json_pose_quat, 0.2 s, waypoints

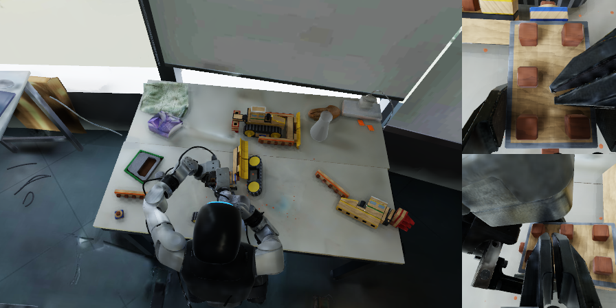R 340 44 85, 82 27 -50, 23 -96 -14, 0. L 347 42 42, 4 -70 -71, -100 -8 2, 63. Camera -153 -39 1107, 51 3 -86, 7 -100 0
{"right": {"position": [0.340, 0.044, 0.085], "rotation": [0.121, -0.863, -0.068, -0.486], "gripper": 0.000}, "left": {"position": [0.347, 0.042, 0.042], "rotation": [0.266, 0.680, -0.626, 0.274], "gripper": 0.063}}

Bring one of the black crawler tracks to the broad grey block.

{"right": {"position": [0.323, 0.034, 0.094], "rotation": [0.121, -0.865, -0.071, -0.481]}, "left": {"position": [0.348, 0.048, 0.039], "rotation": [0.262, 0.688, -0.620, 0.270], "gripper": 0.023}}
